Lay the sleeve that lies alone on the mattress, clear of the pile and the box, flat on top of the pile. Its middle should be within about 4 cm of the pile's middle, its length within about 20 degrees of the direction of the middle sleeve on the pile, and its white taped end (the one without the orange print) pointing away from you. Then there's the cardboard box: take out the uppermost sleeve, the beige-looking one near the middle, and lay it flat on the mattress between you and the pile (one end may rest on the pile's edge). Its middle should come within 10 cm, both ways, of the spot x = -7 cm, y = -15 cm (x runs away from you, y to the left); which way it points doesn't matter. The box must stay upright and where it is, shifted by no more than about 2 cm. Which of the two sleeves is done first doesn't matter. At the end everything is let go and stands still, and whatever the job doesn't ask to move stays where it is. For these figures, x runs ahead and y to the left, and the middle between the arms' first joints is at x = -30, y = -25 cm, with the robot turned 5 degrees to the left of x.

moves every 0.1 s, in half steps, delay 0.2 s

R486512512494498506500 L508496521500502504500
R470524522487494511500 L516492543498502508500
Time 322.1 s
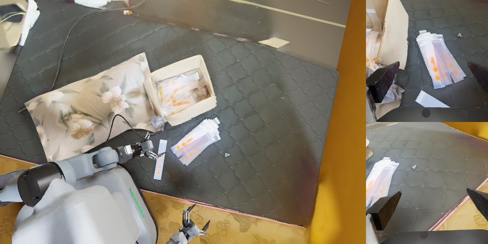C581 R532773179564555554565500424102e422701080 L483773264578556528535498406102e343701215

R462526536486492512491 L528478566499504509491
R460528539485492514491 L530476570499504509491e524536580
R460528539486492512493e532528505 L530474570500504507493e525530583
R462526540486492512492e536530506 L528480566501506510491
R457532540485490514493 L529480569500504512493
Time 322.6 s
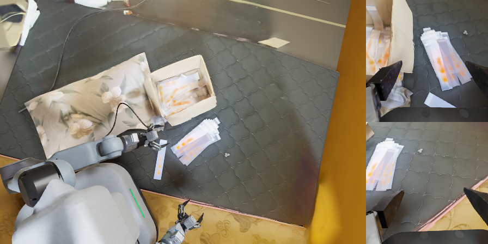C581 R523781184554569549568497427094e424705082 L487771275573563524533498406094e348708226

R456530541485490514495 L530480574498504511495
R473520526489494510500 L520486547e520502575
R473522526489496510493e673520445 L517488553501502505493e505462627
R465532528483492513493 L521492555498504511493
R453542532476486513495e759524488 L526484574502506513494
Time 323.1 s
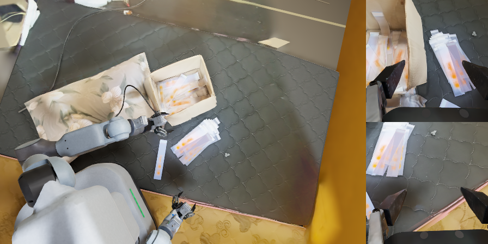C581 R514788193543579543573498431086e435713085 L493767289569570520530498405087e355712247

R468530518481488508500e666512511 L515494544501504510500e523440612
R475526522487488506493 L513494548501502510493e528442596
R464534529483490513493 L520494552497504512493
R459536536482490515495e612524574 L526484577502504513495
R483518527490492505500 L517492550500502507500e535440570
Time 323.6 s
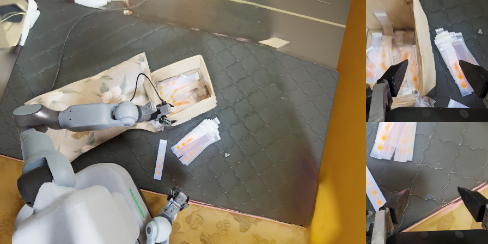C581 R504796199530589533577497437077e477718084 L498765302563576516526498404077e361697279

R480522525490494505492 L514498550499502509492e537444562
R463534527484492511492e562516572 L517500557496506514492
R458536538482490515495e573514588 L524490580501504514494
R487522522489494507500 L514494555502502508500
R483522525490494505493 L513518545500502507494
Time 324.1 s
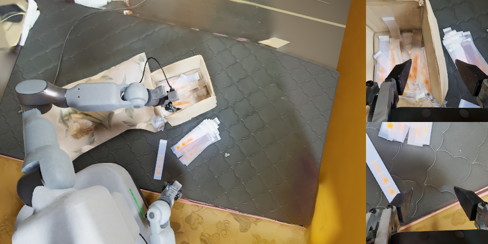C581 R493804207516597521582499443068e497723102 L505762318555583512522499403068e374682298

R463536527481492512493e542508581 L514542546497502512494e554482530
R457538540482490515495e551504601 L518544562499502513500e565482532
R478534533491486504500 L513554545500502507500
R477532526501484498500 L506566529
R465532523504482500500e527490537 L498580511497500505500
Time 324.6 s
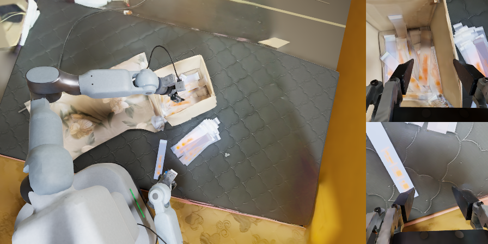C581 R485810215506599511586500449061e506724119 L508769328549586510520500402062e385676306

R478520513502488501500e539482535 L498550508
R489518514505486496500 L499546509e525502506
R479524523510480495500 L503558511502500501500e529506506
R464528521509478496500e526486534 L496578507501502505500
R481518512504488498500e536480538 L496550502
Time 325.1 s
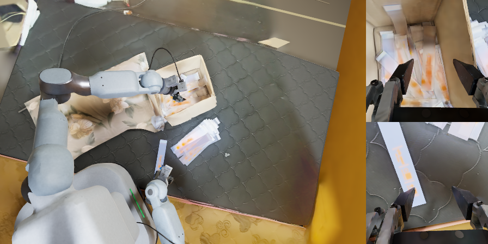C581 R479816220506598517592501462061e512722127 L509784331548587509519499402062e392681306

R489516514505486496500 L496548507498498503500
R483520520510482495500 L499562509
R473524518511480497500e519486537 L500578504500500504500
R483516509505488499500e527480540 L495552504e526510499
R496510507502492497500 L494544506e525506501
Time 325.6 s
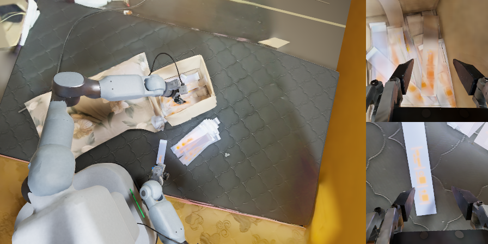C581 R472821226505596526597501476061e516720134 L510799331546589508519499402062e399687305

R492510509504492498500 L498544511
R489510510504492498500 L497550505500502504500
R494510506504494498500e512488526 L496542502
R496506507e516486528 L498528508
R502504501 L499522506
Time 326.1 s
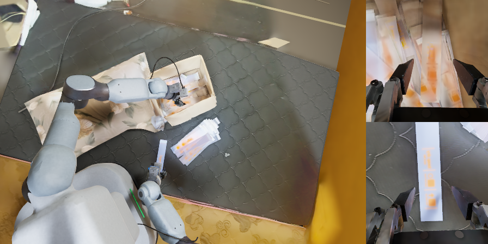C581 R469824228504595531599501484061e519718140 L510812332544590507518499402062e405691304

L499522502
L497520501
L496518500
Re510490515 L497518501
Re510490518 L498518499e516500500
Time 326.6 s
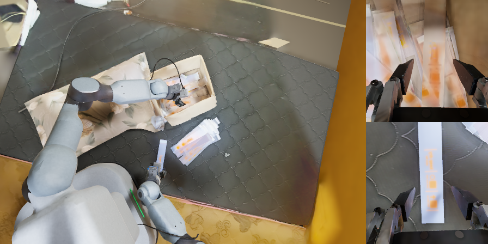C581 R469825228504595531599500485061e520716142 L510816333544590508518500402062e408694303

R503500502 L497516501e515498502
L498508503
hold
hold
hold
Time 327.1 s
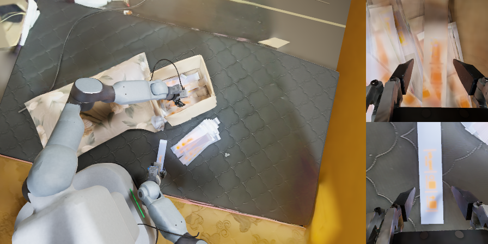C581 R469825228504595531599500485061e521715144 L509819333543590508518500402062e410694303

hold
hold
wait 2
R498514508 L507514497499502502500
R498528515 L515530495499504502500
R498530511500502500500 L512532496
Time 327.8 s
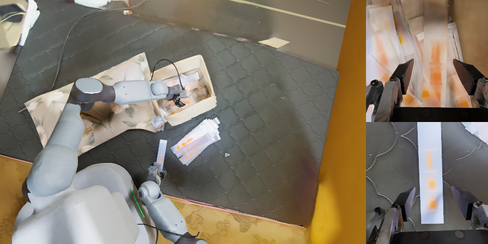C581 R469825229504595531599500485061e521715145 L509820333543590507518499402062e411694302

R501528503 L501528503
R500520500 L494518506
R501512498 L495514501
R499508497 L496510500
R498506499 L496508500
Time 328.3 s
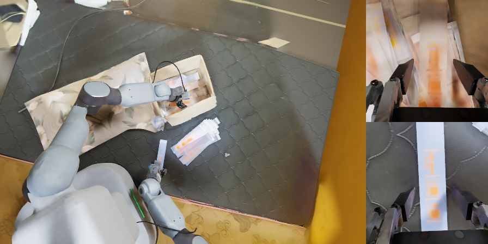C581 R469831231505595531599500484061e519717147 L512825332543590506516499401062e416698300

R497506501 L496508500
R497506501 L497508501
R498504499500500500495 L497506498500502500495
R498502499500500500495 L496504500500502500495
R497502498500500500495 L495502501502502501495
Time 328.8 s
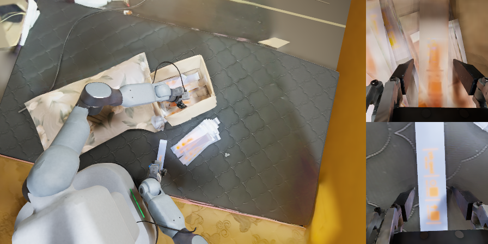C581 R469832231505595531599500484060e518717148 L512827332544590506516499401061e417699299

R497502498500500500495 L495502501502500501495
R497502498500500500495 L496502500500500500495
R495502497499500502495 L496502500499500502495
R495502497499500502495 L497502498499500502495
R496502495499500502495 L497502501500500500495
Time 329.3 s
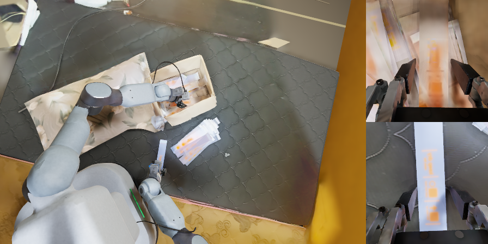C581 R469832231505595531599500484054e518717148 L512827332544590506516500401054e417699299

R496502495499500502495 L498502499500500500495
R496502495499498502495 L498502499500500500495
R496502495500498500495 L499502497500500500495
R496502495498500499495 L499502497500500500495
R496502495498500499495 L499502497499500502495
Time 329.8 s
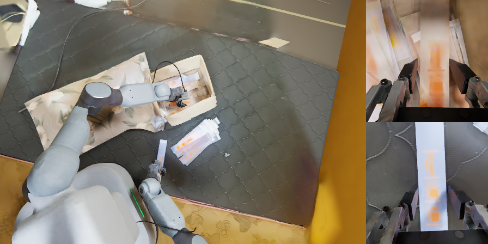C581 R469832231505595531599500484048e518717148 L512827332544590507516500401048e417699300

R496502495499500502495 L499502497499500502495
R499502495499500502495 L500502496500500500495
R498502496499500502495 L500502496500502500495
R499502497500500500495 L500502496500502500495
R500488496500500500508 L498486496500500500508
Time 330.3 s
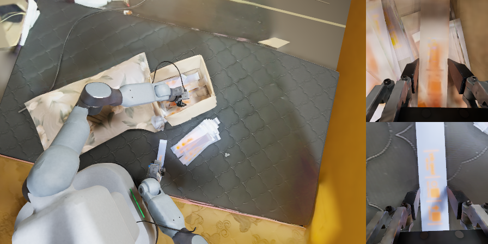C581 R469832231505595531599500484044e518717148 L512827333543590507516500401044e417698300

R499474495 L495472497
R500450500 L496448502
R501432505 L501428510
R500454507 L510446511
R499482506 L516474505
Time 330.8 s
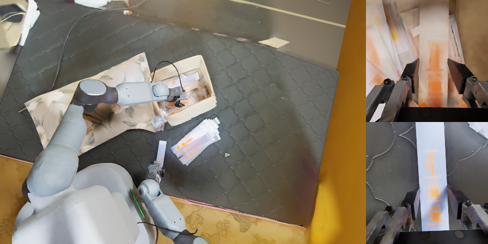C581 R468826230505595530599500484044e520716146 L508822331541591506515500401044e413696302

R502496501 L511490502
R502496501 L509492505
L509492505
L508492507
L507494504
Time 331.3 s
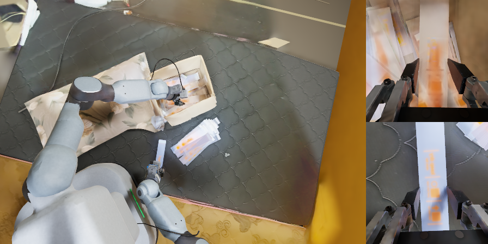C581 R468822231505595531599500484044e522715146 L509817332542590506515500401044e410693303

L505494503
L503496502
L503498502
hold
hold
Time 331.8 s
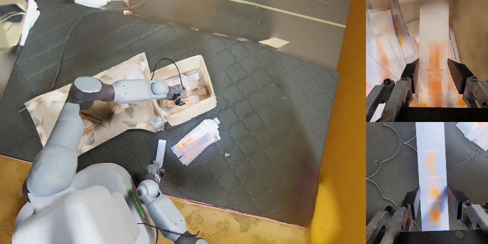C581 R468822231505595531599500484044e522715145 L510817332543590506515500401044e410692303

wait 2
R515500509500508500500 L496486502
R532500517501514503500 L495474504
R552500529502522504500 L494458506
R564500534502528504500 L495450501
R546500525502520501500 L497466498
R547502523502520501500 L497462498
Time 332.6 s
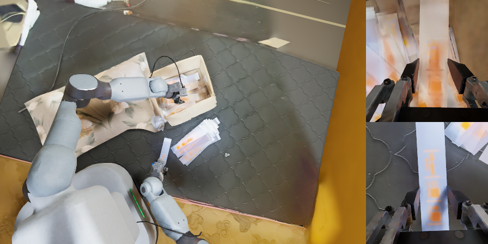C581 R475821235506595531596503473044e522715145 L508811333543590507516500401044e407689305

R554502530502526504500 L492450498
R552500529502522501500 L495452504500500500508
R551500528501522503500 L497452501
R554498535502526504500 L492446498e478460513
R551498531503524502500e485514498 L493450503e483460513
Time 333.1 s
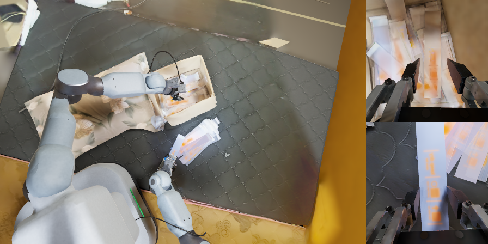C581 R488821241510595531589505455044e522715145 L507800334543590507516500401042e401683307

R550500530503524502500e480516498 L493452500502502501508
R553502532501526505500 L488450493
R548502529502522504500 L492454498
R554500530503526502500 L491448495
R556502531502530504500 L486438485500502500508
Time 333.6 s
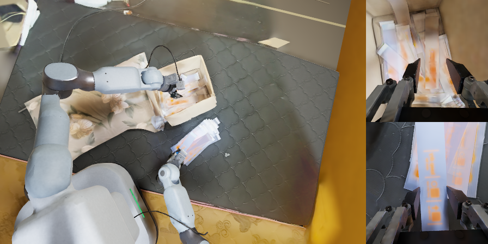C581 R501820249514594530577509437044e519717146 L505787335542590507516500401041e396675309

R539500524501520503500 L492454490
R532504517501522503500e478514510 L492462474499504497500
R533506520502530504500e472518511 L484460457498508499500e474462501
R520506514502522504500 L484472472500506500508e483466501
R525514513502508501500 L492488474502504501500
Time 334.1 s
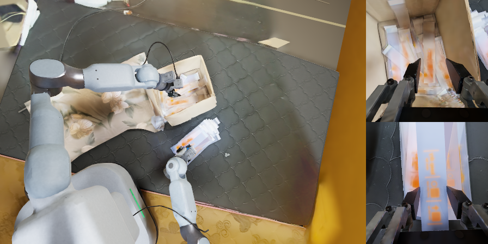C581 R512820255518594529561513422044e516718150 L502775331543590506514500401040e390669310

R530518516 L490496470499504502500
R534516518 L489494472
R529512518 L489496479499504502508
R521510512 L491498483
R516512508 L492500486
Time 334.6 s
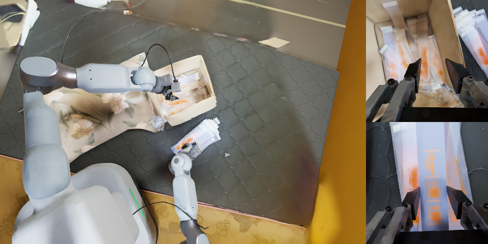C581 R519823259518594529555514418044e514719153 L500771326544590505511500401038e387664310

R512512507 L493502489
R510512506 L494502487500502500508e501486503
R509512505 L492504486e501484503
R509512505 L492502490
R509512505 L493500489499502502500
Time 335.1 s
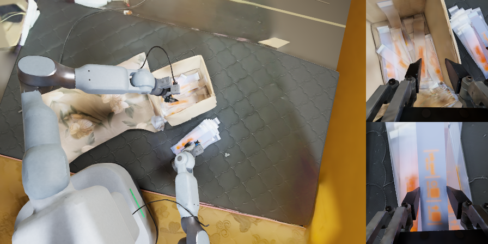C581 R522826261518594529555514418044e514718156 L499771323544590504510500400037e386662310

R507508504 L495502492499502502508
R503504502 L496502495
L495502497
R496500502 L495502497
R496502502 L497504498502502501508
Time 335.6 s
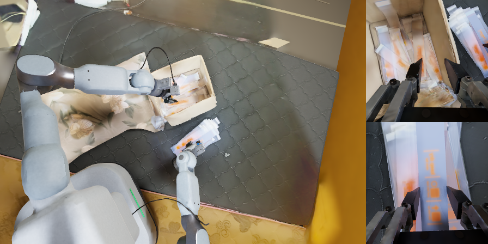C581 R524827262519594528555514418044e514718158 L499771322544590504509500400035e386661310

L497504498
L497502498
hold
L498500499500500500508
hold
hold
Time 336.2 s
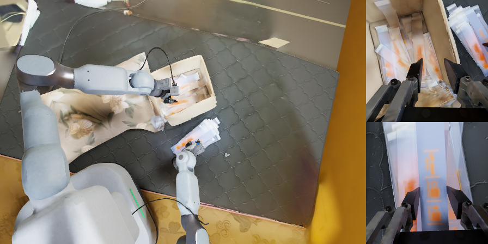C581 R524828262519594529555514418044e514718158 L498771321543590504508500400034e386661310

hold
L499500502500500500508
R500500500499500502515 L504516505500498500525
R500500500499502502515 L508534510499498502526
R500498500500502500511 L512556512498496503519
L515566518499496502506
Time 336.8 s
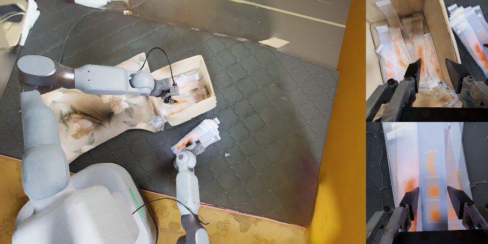C581 R523828262518594528555514418051e514718158 L499773322543590504509500400045e387662310

R495486497 L514572520500496504500
R492472493 L513574522500494504500
R491472495 L513556517
R493462484 L508558519500496504500
R493448470 L513564522
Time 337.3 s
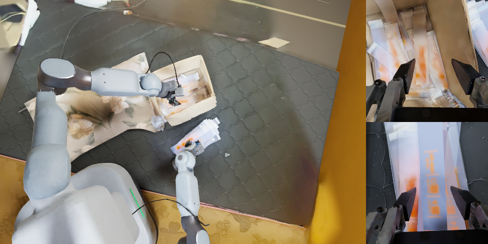C581 R523825261519594528555513417058e515718156 L503788325541591505512500401057e397670311

R496452472 L512556514499496502500
R502460466503498495500 L508554519500494504500e543520498
R512466449504496489500 L512558519e549522497
R515474441503496488500 L515554518501498503500
R509476442502496489500 L509550520
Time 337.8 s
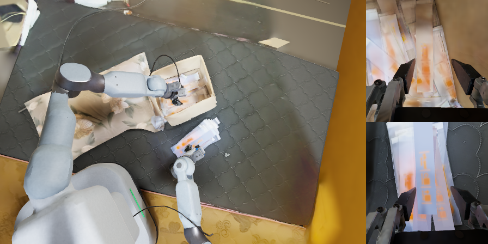C581 R524814253522593529555513418058e519717146 L506803329539592505515499401057e407677310

R512472442503496490500 L508548519499496502500
R516476439502496492500 L508546514
R516478439501496491500 L505536515501496503500
R516476439503498490500e497490431 L503530511
R516478439503498490500e494490429 L505524508
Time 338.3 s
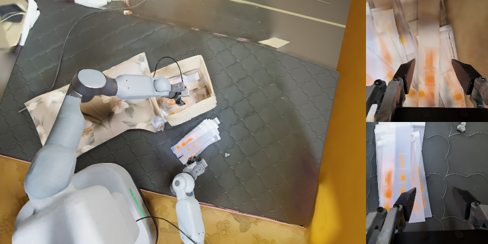C581 R529809237530590531559508420058e523713128 L509814332538592506517499401057e416684308

R514478438502498492500 L502516504
R516474439502498492500 L501506503
R517476440502498492500
R512480444502496492500
R511480451502496492500
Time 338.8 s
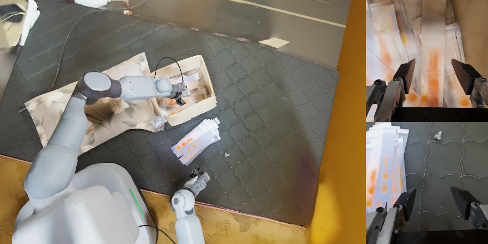C581 R535803222537586534561505421058e524709112 L510818334537593506518500402057e419686306

R510484457501498494500e490486454
R506488466500500496500e487490464 Le510492503
R503492479 Le510492503
R505492484501500498500
R508492484502498497500
